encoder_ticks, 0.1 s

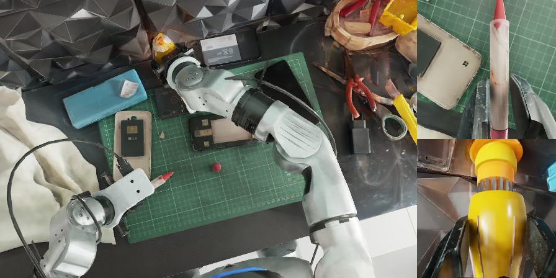R joints -85 -18 72 48 -82 -31 25, 451 6 70, 69 22 -69, -31 95 -1, 44. L joints -21 70 -18 -43 -27 63 -50, 208 124 40, 15 -47 -87, -95 -30 0, 15. Camera 145 5 822, 16 -5 -99, -27 -96 0
1084,1849,2864,2593,1115,1690,2332,44,1804,2843,1838,1557,1739,2769,1478,15

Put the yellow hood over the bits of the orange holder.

1097,1856,2872,2605,1106,1701,2321,37,1804,2843,1838,1557,1739,2769,1478,0
